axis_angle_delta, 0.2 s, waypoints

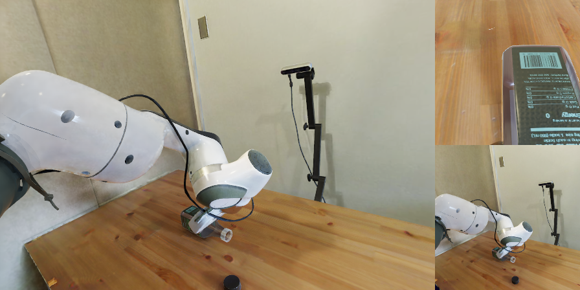R 616 -47 42, 9 66 -75, 99 -14 0, 63. Camera 168 -477 472, 76 59 -27, 58 -81 -12

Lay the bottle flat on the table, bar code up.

position: 0.0 0.0 0.2; rotation: 0.52 -0.58 0.62 0.6; gripper: 8.0
